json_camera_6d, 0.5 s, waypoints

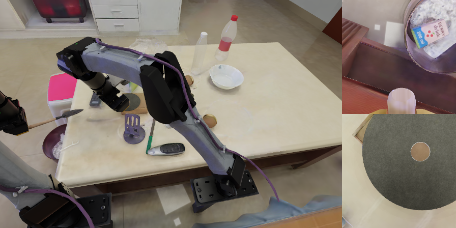R -217 -60 630, 7 29 95, 76 60 -24, 93. L -510 51 569, -9 62 78, -55 -68 48, 12. Camera 565, 7 -61 -79
{"right": {"position": [-0.217, -0.060, 0.630], "rotation": [0.644, -0.743, 0.183, 0.762, 0.601, -0.242], "gripper": 0.093}, "left": {"position": [-0.510, 0.051, 0.569], "rotation": [-0.830, 0.386, -0.402, -0.550, -0.684, 0.479], "gripper": 0.012}}

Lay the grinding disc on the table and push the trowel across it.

{"right": {"position": [-0.207, -0.053, 0.632], "rotation": [0.620, -0.771, 0.146, 0.772, 0.567, -0.286], "gripper": 0.093}, "left": {"position": [-0.511, 0.053, 0.568], "rotation": [-0.830, 0.383, -0.406, -0.551, -0.677, 0.488], "gripper": 0.000}}
